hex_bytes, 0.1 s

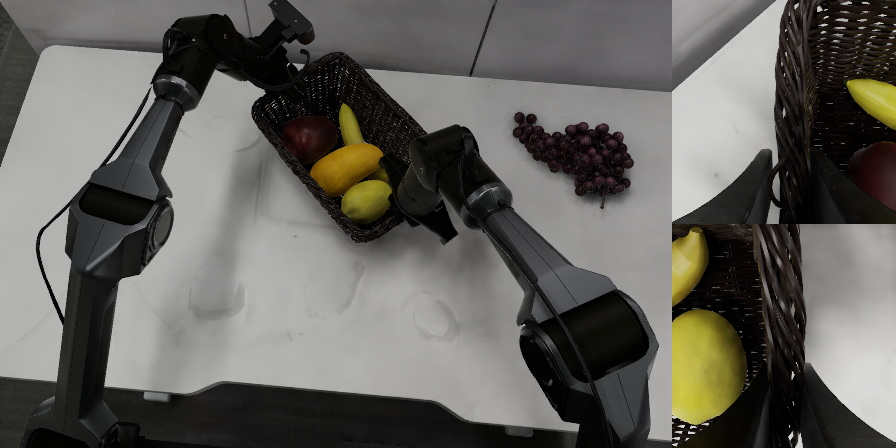R 104 834 350, -8 99 9, 61 12 -79, 15. L -69 834 574, 43 87 24, 63 -9 -78, 18. Camera 937, 0 93 37, 100 0 0

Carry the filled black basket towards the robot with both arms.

800800800800800800FFF7F98008067F87FD7F8FFF
